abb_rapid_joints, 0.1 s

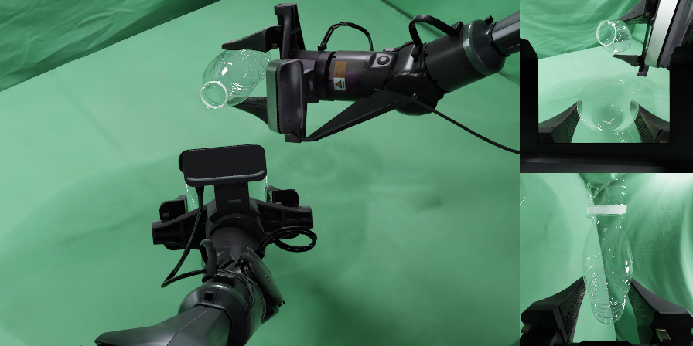R joints 27 103 -52 -8 -30 -64, 434 -46 178, 81 52 -27, 41 -18 89, 60. L joints -48 86 -33 -47 -25 31, 300 56 136, 77 -40 -50, -46 -89 1, 88. Camera -192 350 810, 56 -38 -74, -56 -83 0
T_ROB_R: MoveAbsJ [27.5,102.5,-51.9,-7.7,-30.4,-63.6], vmax, fine, tool0;
T_ROB_R: g_MoveTo 59.7;
T_ROB_L: MoveAbsJ [-48.1,85.9,-33.1,-47.1,-25.0,31.4], vmax, fine, tool0;
T_ROB_L: g_MoveTo 87.8;

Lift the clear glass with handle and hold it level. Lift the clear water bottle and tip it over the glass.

T_ROB_R: MoveAbsJ [28.7,100.1,-50.9,-5.7,-30.9,-68.0], vmax, fine, tool0;
T_ROB_R: g_MoveTo 19.3;
T_ROB_L: MoveAbsJ [-47.4,86.9,-35.0,-43.9,-25.7,30.1], vmax, fine, tool0;
T_ROB_L: g_MoveTo 47.0;
